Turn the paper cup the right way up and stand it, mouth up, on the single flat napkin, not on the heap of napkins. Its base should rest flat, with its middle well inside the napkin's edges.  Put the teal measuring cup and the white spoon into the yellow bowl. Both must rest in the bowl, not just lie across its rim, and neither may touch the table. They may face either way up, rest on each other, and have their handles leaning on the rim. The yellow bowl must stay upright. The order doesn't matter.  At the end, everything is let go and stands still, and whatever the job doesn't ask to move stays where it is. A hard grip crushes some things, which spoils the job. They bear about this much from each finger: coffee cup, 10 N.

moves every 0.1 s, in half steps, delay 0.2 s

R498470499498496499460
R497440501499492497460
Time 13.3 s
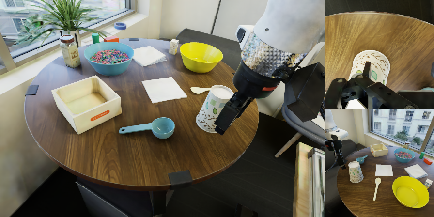C542 R547581332498599513434508425087e659477299

R469412503494478493460
R442394506491466490467
R418420507487462489477
R401458507486462486487
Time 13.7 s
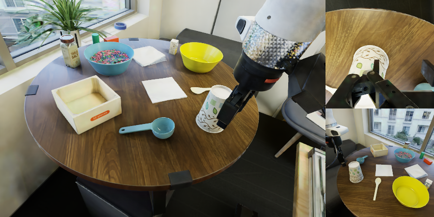C542 R544573333498599513440509421055e657477300

R392496508485462483500
R416512506489472485500
R415516510491472486500
R412512511492470486500
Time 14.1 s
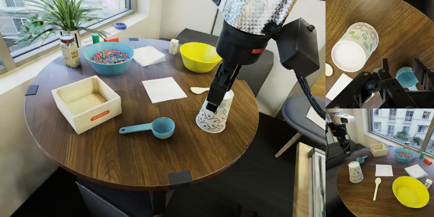C542 R532568333500600507454506411041e648477306

R403506512492466486500
R422500508494474489500
R417504511494472487500
R412506511494470487500
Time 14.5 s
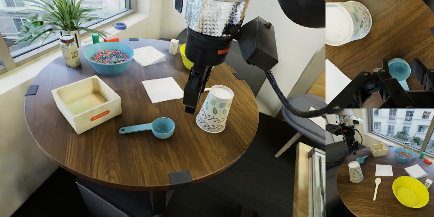C542 R521571334504600503466505406041e635480313

R406504511494468487500
R419502510495474490500
R425504510495476490500
R434502509495478492500
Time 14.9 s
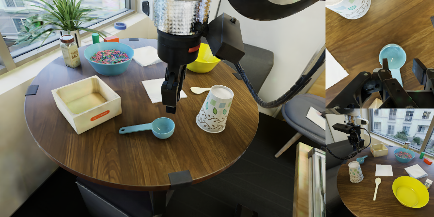C542 R510573336508600501479503402041e623485319

R441498509497480492500
R448494508497482492500
R455494506498484493500
R462492505498486493500
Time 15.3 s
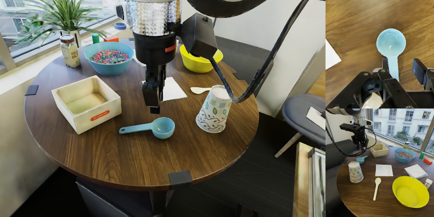C542 R502575337510599500487501401041e614490323

R466492504500488496500
R470492506500488496500
R472492506500488496500
R474492507500488496500
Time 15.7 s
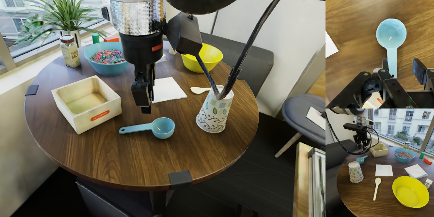C542 R498575337512599499492500400041e609494324

R481492505501490496500
R485492505501494496500
R492490503501494496500
R495488502
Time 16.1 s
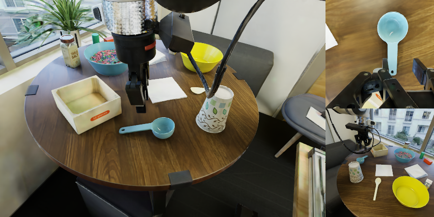C542 R495576337513599498495499400041e606496325

R497488503
R497488503
R497490503
R497496501
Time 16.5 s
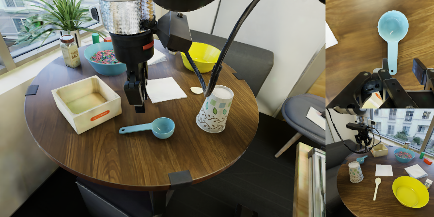C542 R495575337513599499496499400041e605497325

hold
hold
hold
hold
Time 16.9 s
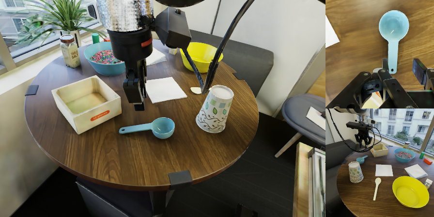C542 R495575338514599499497500400041e604498325

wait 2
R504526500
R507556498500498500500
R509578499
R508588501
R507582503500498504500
